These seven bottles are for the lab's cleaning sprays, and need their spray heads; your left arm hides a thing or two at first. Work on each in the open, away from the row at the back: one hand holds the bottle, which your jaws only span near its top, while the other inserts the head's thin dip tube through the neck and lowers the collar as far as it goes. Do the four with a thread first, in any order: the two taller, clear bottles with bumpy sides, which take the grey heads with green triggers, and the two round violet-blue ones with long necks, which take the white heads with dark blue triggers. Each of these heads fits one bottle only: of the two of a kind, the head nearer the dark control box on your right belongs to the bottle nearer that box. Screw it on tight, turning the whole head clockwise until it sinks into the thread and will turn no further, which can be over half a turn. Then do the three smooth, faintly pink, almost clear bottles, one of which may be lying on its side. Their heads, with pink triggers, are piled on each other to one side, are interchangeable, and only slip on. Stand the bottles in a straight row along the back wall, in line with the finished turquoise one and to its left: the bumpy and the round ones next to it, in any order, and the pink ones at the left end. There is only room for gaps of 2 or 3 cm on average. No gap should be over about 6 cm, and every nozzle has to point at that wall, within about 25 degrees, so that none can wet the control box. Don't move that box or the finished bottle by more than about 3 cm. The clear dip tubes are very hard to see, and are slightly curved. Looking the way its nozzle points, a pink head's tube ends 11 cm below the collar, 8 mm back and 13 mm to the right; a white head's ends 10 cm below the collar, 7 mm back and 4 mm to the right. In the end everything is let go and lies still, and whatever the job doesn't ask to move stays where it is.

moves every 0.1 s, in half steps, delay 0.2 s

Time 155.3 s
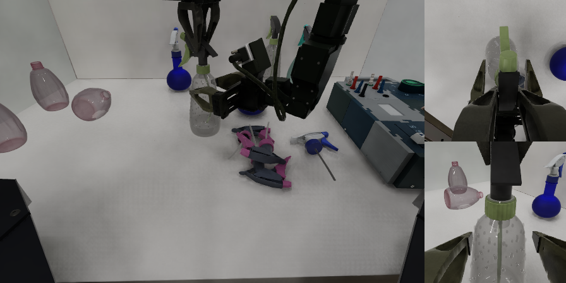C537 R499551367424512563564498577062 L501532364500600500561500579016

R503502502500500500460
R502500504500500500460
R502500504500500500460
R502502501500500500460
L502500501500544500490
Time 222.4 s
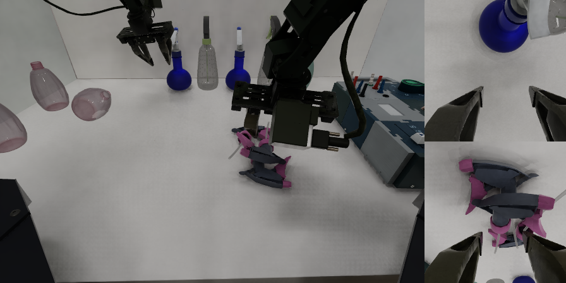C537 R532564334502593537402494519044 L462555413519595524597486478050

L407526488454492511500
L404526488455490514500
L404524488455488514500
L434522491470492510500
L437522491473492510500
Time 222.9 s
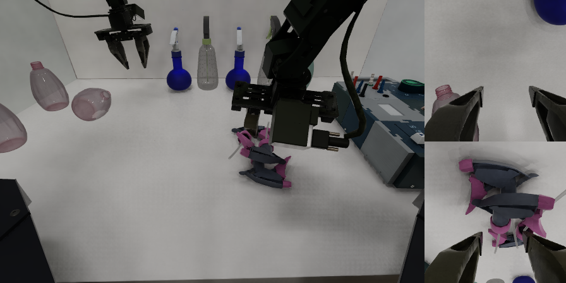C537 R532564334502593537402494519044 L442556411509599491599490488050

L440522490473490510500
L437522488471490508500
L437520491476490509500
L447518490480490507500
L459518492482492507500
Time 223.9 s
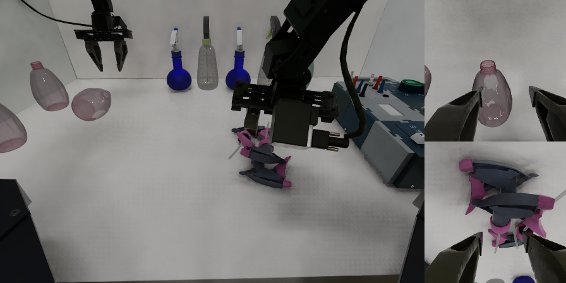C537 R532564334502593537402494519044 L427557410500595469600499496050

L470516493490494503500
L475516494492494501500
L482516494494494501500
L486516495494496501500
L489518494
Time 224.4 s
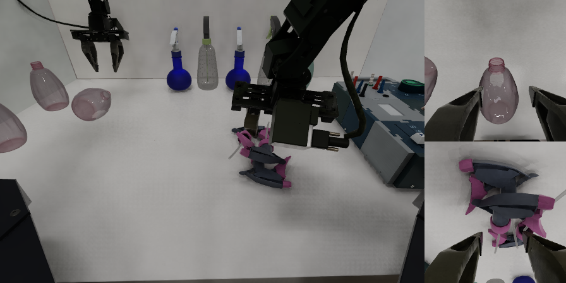C537 R532564334502593537402494519044 L424557410499594466600500498050

L490518493
L492516494
L491512496
L492506497
L497504498
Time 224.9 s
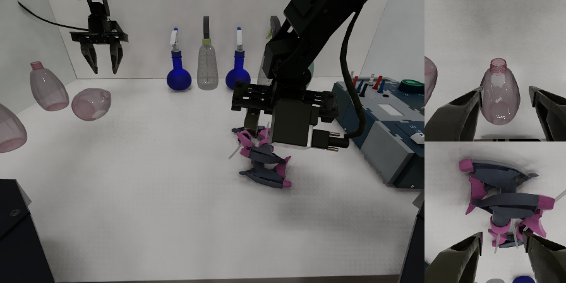C537 R532564334502593537402494519044 L423558409499593464600500499050

hold
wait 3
R500502503497500500500 L500508497
R500504503493498502500 L500514497
R502508507485500506500 L497530490
R500510510480500510500 L497534488503498500500
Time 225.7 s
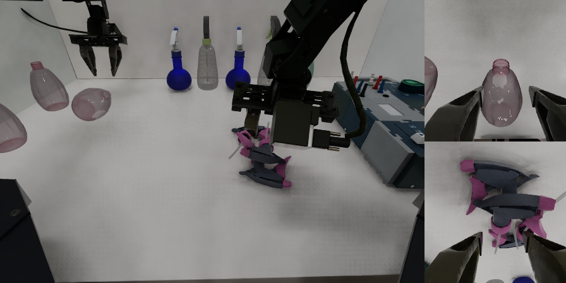C537 R532564334501594534402495517044 L423562408500593463600500500050

R496512515473502512500 L495538486
R493514520468504516500 L494540488506498499500
R493518520468506516500 L496532489
R489520522471508518500 L497522490
R488524516478508513500 L501508496
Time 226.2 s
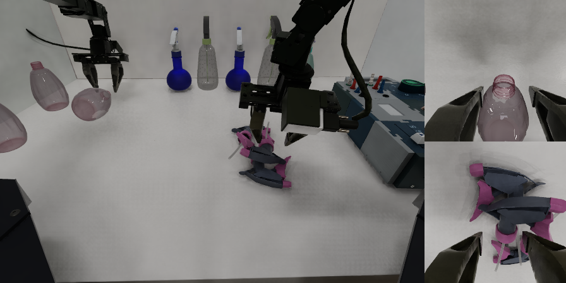C537 R534568336493599512402491515044 L422574404500593463600500501050

R488528513483506510500 L500498500
R486526509491504506500 L500490503
R488524509 L500486503
R488518509 L499484504
R490512510 L501482506
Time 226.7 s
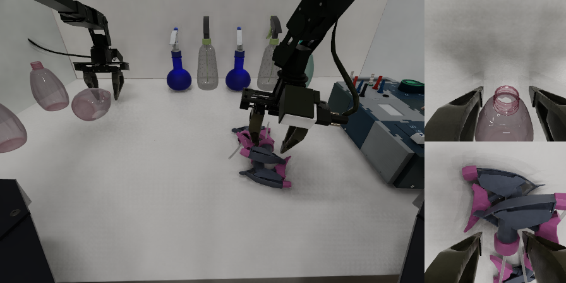C537 R533573336489599502402489519044 L422577403500593463600500501050

R490506510 L501482506
R491502508 L499486504
R491498508 L500494500
R494498508
R492498507502500501460 L500500500500500500460
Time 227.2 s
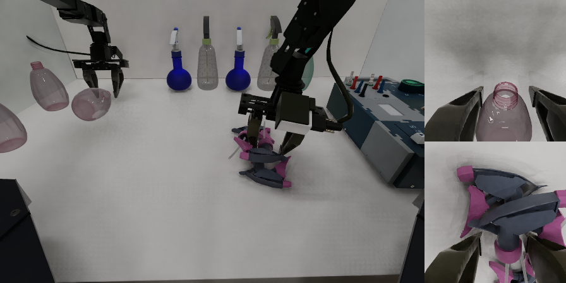C537 R532575337489599502403489519044 L422575404500593464600500501050

R494498505502500501460 L500498503502500501460
R498500503502500501469 L499498502502500501464
R498500503502500501473 L500500500502500501478
R499500502500500500473 L500500500500500500479
R500500500500500500473 L500500500500500500479
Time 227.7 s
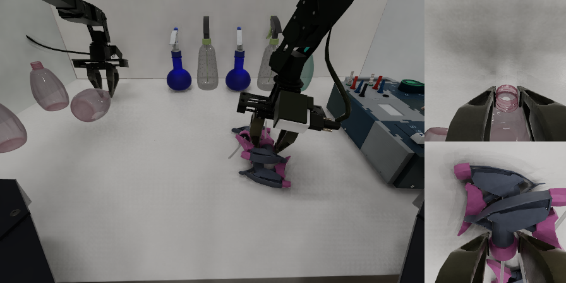C537 R532575338488599503403488519028 L422575404500594465600500501022

R500494500 L500494500
R499488502 L502486501
R497474500 L502466501
R498460503 L500452500
R498450503 L502432501
R498448503 L498422499
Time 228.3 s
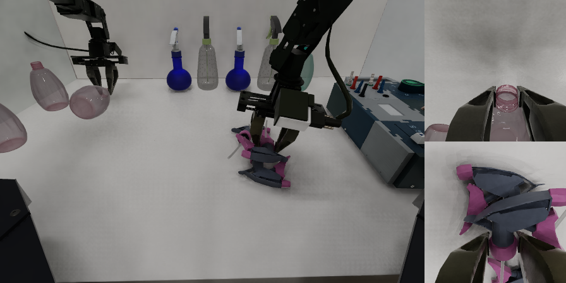C537 R532572337488599502403488519028 L422569404500594465600500501022

R496460502 L498434499
R497474500 L497452500
R495482504 L498468503
R496486502 L499476504
R496488502 L499478504
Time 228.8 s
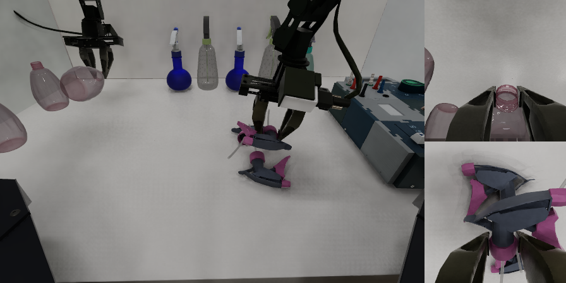C537 R532566337489599502403488519028 L422558404500593464600500501022

R496488502 L498482506
R495490504 L499480504
R495490504 L499480504
R496492502 L499482504
R496492502 L499486504
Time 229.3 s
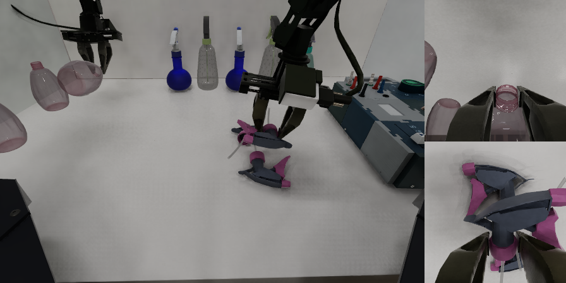C537 R532566337488599502403488519028 L422555404500593464600500501022

R496494502 L498490506
L499494504
L499494504
L498494506
L496496505
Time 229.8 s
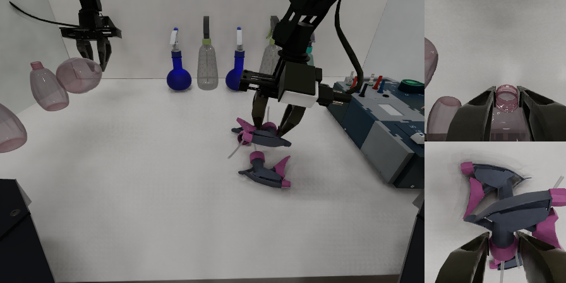C537 R532565338488599503403488519028 L422554404500593464600500501022

hold
hold
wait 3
R500490497 L508500496502502501490
R500482497 L513500492505504504490
R498468503505506504490 L533498482514510505490
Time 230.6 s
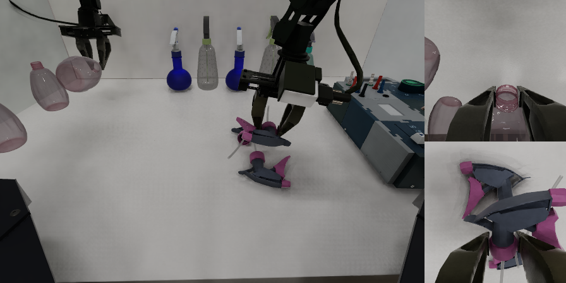C537 R532564338488599503403488519028 L422553404500594465600500501022

R494458508508512506490 L552496477521516508490
R493458510510522510490 L570496473528522509490
R493462510513528512490 L578498469532526511490
R493470510515532516490 L575500466534526508490
R492476507515532516490 L571502465535526506490
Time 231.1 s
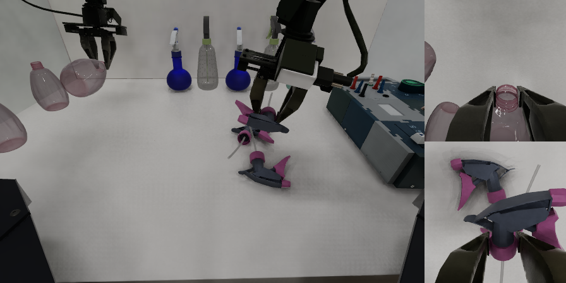C537 R530555340483598512407480531028 L430552400492598482599507491022

R492480507514532518490 L565502466535524504490
R493478510513532520490 L564506468533524502490
R491478508510532523490 L565506466533526500490
R492480507509532524490 L565508466532528497490
R494482508509530524490 L564508465532528494490
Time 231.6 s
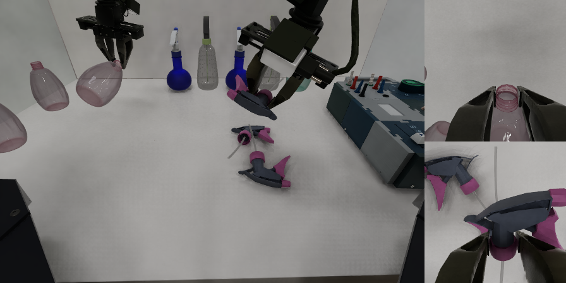C537 R527548343473592528423462551028 L443550395489599513596514476022

R491482508508530526490 L564508465532528494490
R492480511505530526490 L564508465532526491490
R490480510504530528490 L565510463530526490490
R493482510503530530490 L566510462530528487490
R491480508502528531490 L566512462528528486490
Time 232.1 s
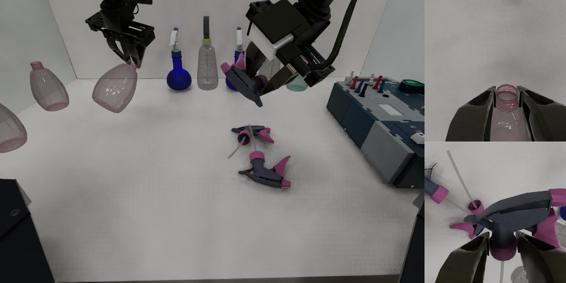C537 R524542347463583542448444565028 L456548390500591540591517462022

R491480508500526533490 L567510460528528483490
R493480510498528533490 L567512460528528483490
R493482512496528535490 L567514457524528481490
R495482514494528535490 L568514456523528480490
R495482514494526535490 L570512457522528477490
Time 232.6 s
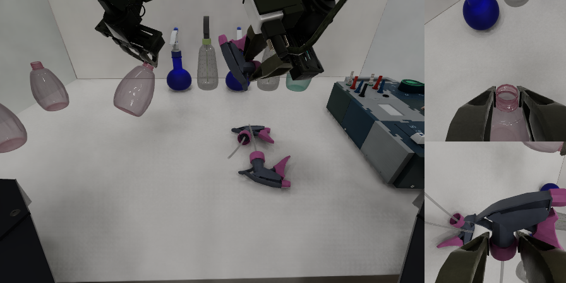C537 R520535350453571553481433572028 L470546384523576561584517448022

R493480512492524537490 L570516453520530477490
R493480512492520537490 L572512454518528473490
R493482512494516535490 L569516451516528472490
R495480514495516534490 L567522450512528471490
R495480514492516534490 L567526447509528472490
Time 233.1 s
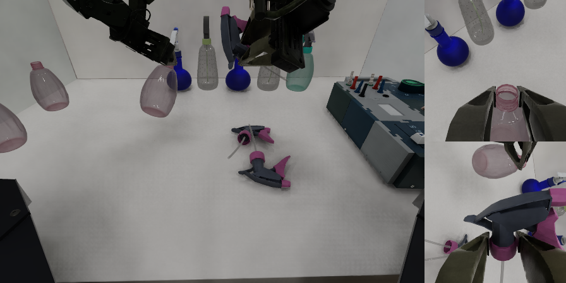C537 R517529353444558559515437576028 L484542378550555567575512435022

R495480514490518537490 L567526447507526470490
R495480514487518538490 L565524446507526468490
R494480515487516538490 L561528448506526469490
R495484514486514539490 L557528450504524471490
R494484515484514538490 L545538456500520477490
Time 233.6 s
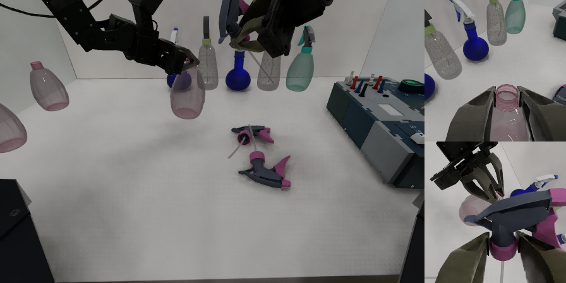C537 R514522356437547562539450577028 L497541372571534562564505423022

R495488514482512537490 L536546462498516483490
R492486514482510537490 L522552474496510489490
R494484515482510537490 L513554480496506495490
R491482516483508540490 L506552482496504499490
R490480517483506540490 L506544482494502501490
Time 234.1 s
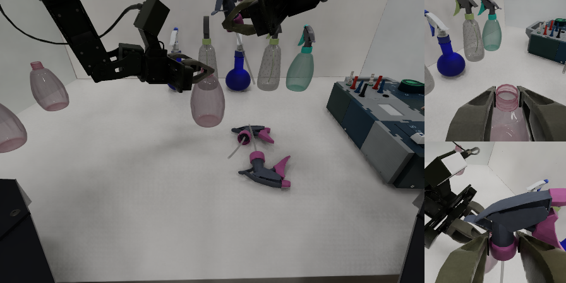C537 R512516358430532563559478578028 L504546369580522555557499418022

R491480518484506535490 L504536481493502502490
R493482520484504531490 L503530482495502504490
R495488516490502523490 L503526482495502504540
R496492515494502515490 L503526482493502502540
R499496512496502509490 L502526481493502502539
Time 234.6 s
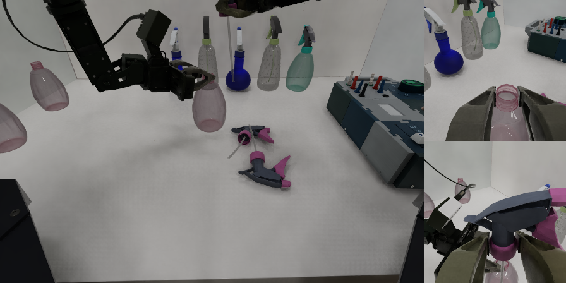C537 R510512360425522562564501577028 L504547369580522556557499418038

R500500510 L500526483493502502519
R501502508 L494526481500502497505
R503504510 L489526482503502492500
R501502508 L483522482507502488500
R501502508 L479520484507500488500
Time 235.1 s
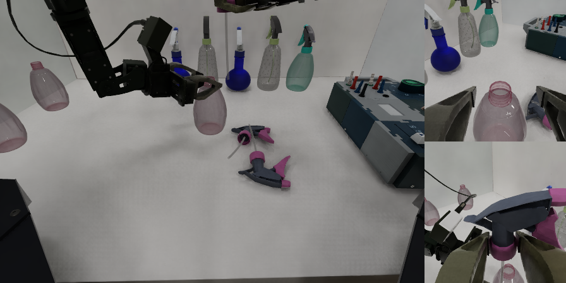C537 R509511360424521562564504577028 L504550367582520554556499417067

R502500507 L476518489506498489500
R502502504 L477520488504498491500
L478520489502498494500
L481524486499498494500
L481518488502498494500
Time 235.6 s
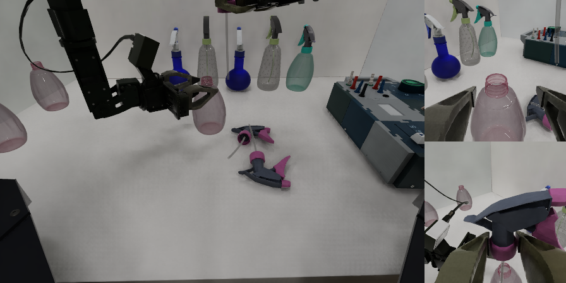C537 R510512361425521562564504576028 L502553365583509555555499417067

L480514490505498494500
L484512495
L490506497
L491504498
L491504498
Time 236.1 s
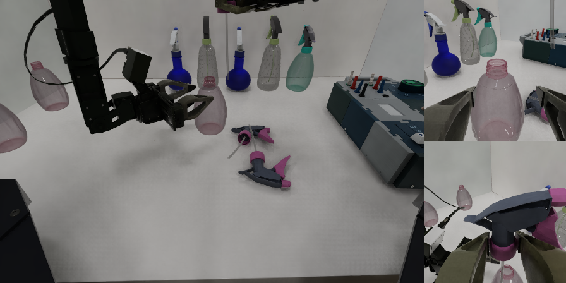C537 R510512361425521562564504576028 L500555363583504555556499417067

L491504498
L493504500
L493504500
L496502499
hold
L498502496
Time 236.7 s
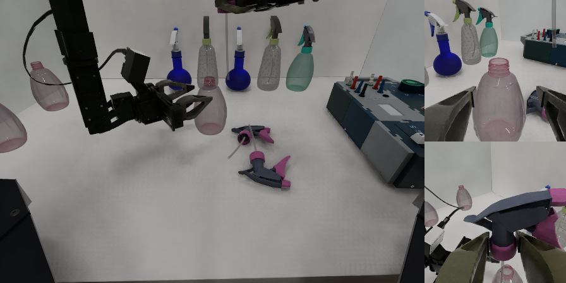C537 R510512361425521562564504576028 L500555364583504556556499417067

hold
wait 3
L504500505
L510500510
L517502518
L520502523
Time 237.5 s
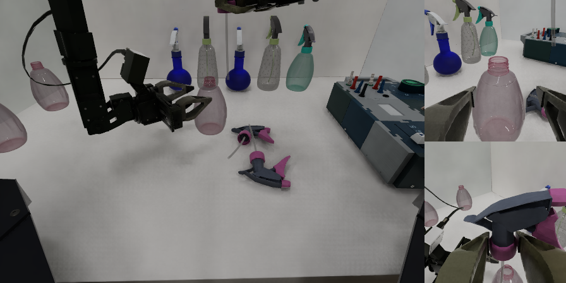C537 R510512361425521562564504576028 L499555363583505556556499417067

L521500518
L522500514
L520500513
L520500513
L520500513
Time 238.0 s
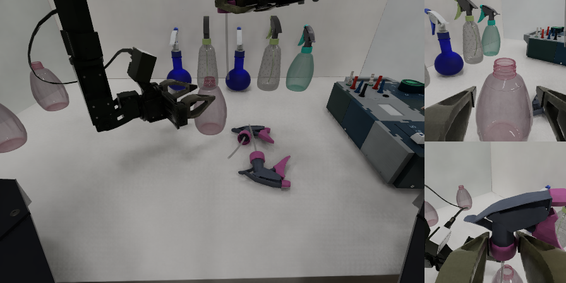C537 R510512361425521562564504576028 L502556367582505556557499418067

L520502513
L522500514
L518498509
L514498505
L510498503
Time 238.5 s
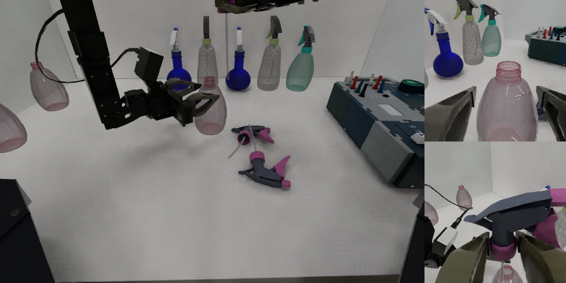C537 R510512361425521562564504576028 L504556369582505556556499417067

L510498503
L512498501498502499460
L507500500498502499460
L506498499500502500460
L503498500500502500460
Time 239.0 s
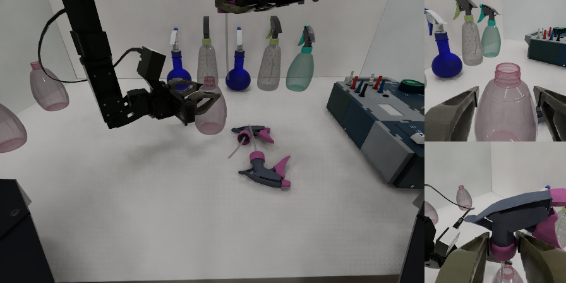C537 R510512361425521562564504576028 L505556370583505556556499417060

L503498500500500500460
hold
hold
hold
hold
hold
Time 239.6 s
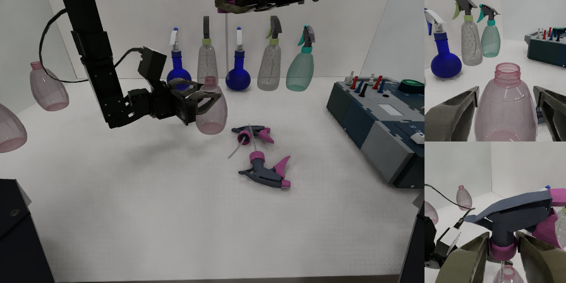C537 R510512361425521562564504576028 L505556370583505556556499417060

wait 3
R497500508
R491498516
R479498532
R474500541
R478498536
R482500531
R482500527
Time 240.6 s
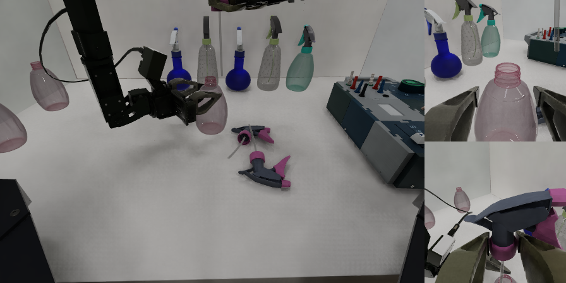C537 R506511368425521562564504576028 L505556370583505556556499417060

R484498525
R487498520
R490500517
R490500513500500500490
R490498513
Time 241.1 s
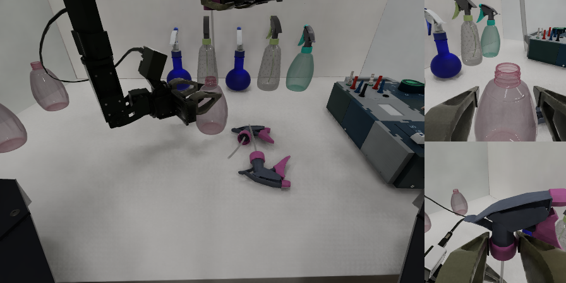C537 R503511373425521562564503576028 L505556370583505556556499417060

R492498514
R489496514
R493498510
R496498505
hold
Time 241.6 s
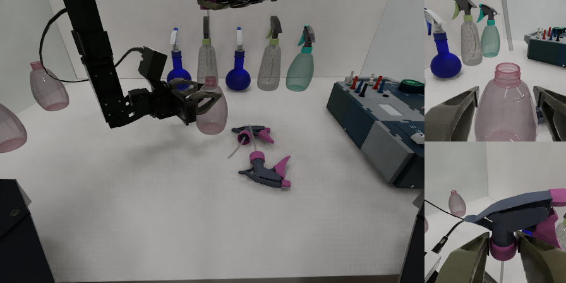C537 R501511375425521563564503576028 L505556370583505556556499417060

hold
R499496502
hold
hold
hold
R498502499
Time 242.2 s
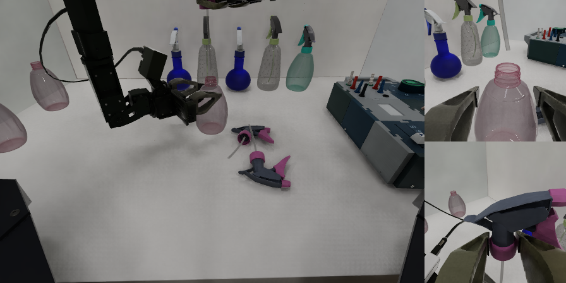C537 R501511376425521563565504576028 L505556370583505556556499417060

R500506497
R500514497
R500522497499500502490
R501534496
R503542492
R505558486
R508566486
R506572482
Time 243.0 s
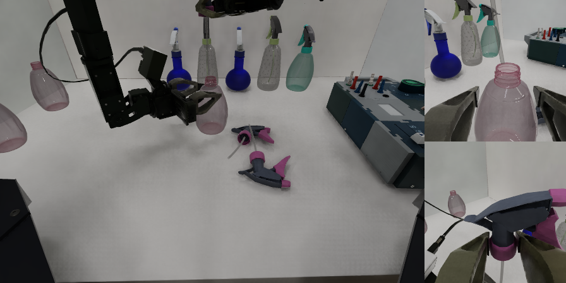C537 R501517376425519563565504576028 L505556370583505556556499417060

R507578480
R507576480505500494490
R505570476507498490490
R504550478506498492490
R504542481507496490490
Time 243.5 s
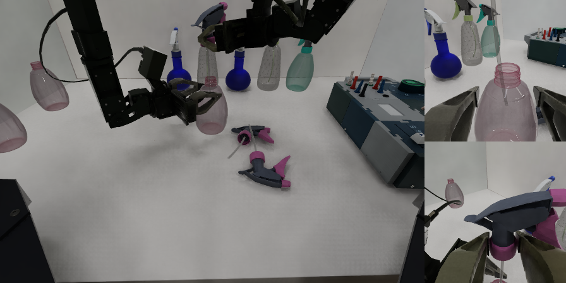C537 R501531374425519563564500577028 L505556370583505556556498417060

R503540480510496487490
R506540482511496486490
R506532485508498489490
R506528485507498490490
R507526488507498490490
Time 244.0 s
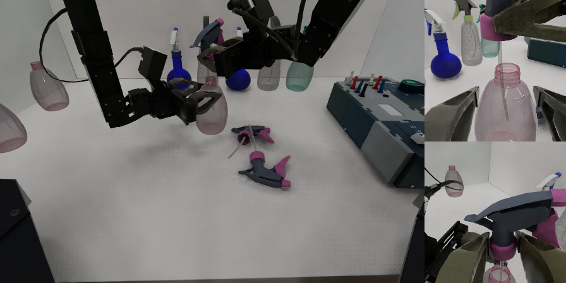C537 R500537372424519562562489578028 L505556370583505556556498417060

R507526488507498490490
R508524489504500491490
R510520490504500491490
R510520490503500492490
R510516493
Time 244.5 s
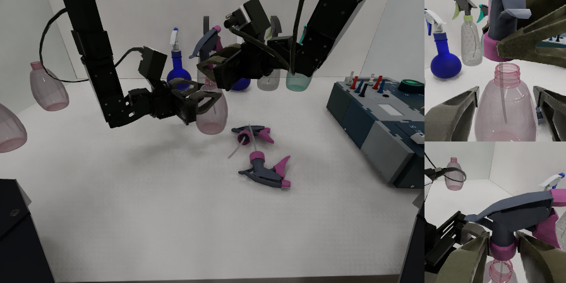C537 R500540371424519562559481578028 L505556370583505556556498417060

R509512492
R509508492
R509508492
R509508492
R509508492
R506506492
R505504496
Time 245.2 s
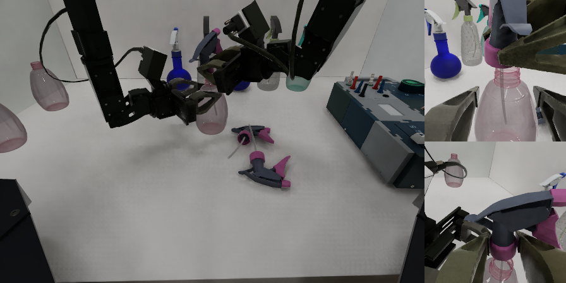C537 R500541371425520563559480578028 L505556370583505556556498417060

R501502496
hold
hold
hold
hold
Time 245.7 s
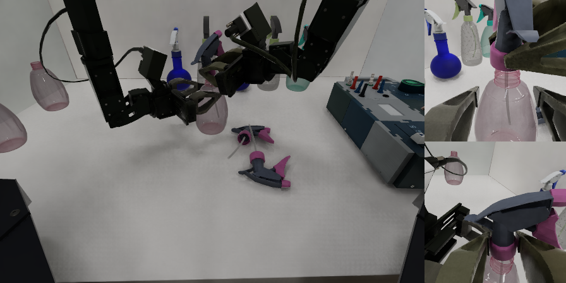C537 R501542370425521563559480578028 L505556370583505556556498417060

R500504500503500500490
R501510498
R504518498503498500490
R504524498503498500490
R504518498
R501510498
R500506497
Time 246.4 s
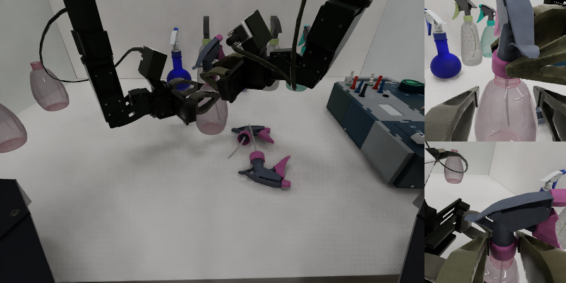C537 R502545370425519563559477577028 L505556370583505556556498417060

R498504499
hold
hold
hold
hold
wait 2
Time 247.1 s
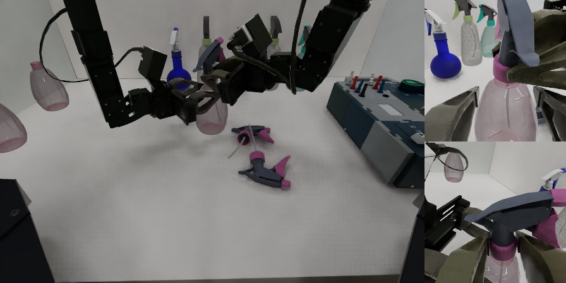C537 R502545370425519563559477578028 L505556370583505556556498417060

R507500508501504498490
R512500514500506500490
R512500514
R509500514
R507502510
R507504510
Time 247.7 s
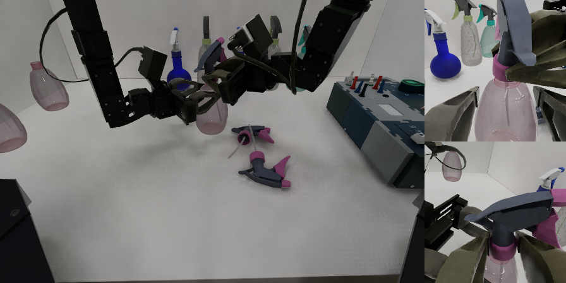C537 R502545371425519563559477577028 L505556370583505556556498417060

R507508510
R506510509498504503490
R507508510498504503490
R504504511496504505490
R506504509487506510490
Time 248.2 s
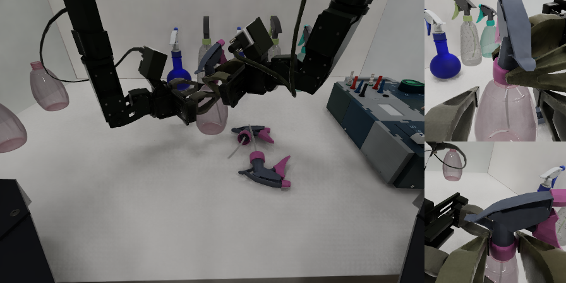C537 R502547371425519563560478577028 L505556370583505556556498417060

R504506508481506516490
R503504510478506519490
R504506508476506519490
R499506504482504514490
R497510500490502510490
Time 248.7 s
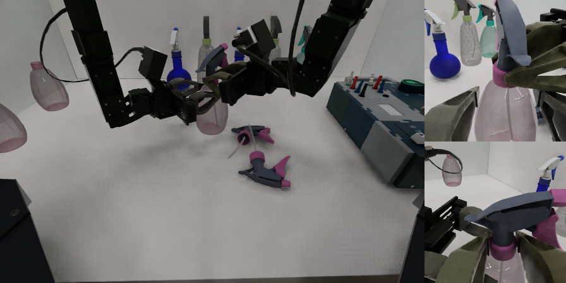C537 R503548371425519563564496577028 L506556370583505556556498417060

R496508502496502505490
R494506501
R498504503
R499502504
R496502505
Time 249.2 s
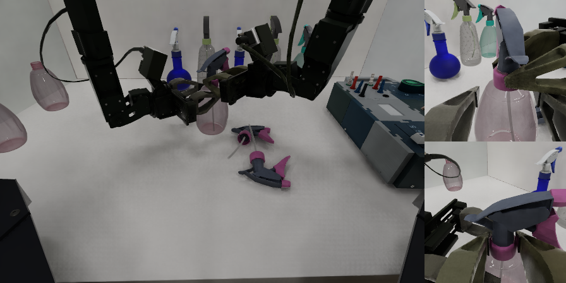C537 R503549371425518563565501576028 L506556370583505556556499417059

R499504504
R499502504
R498502503
R499502504
R498502506
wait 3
L502500497
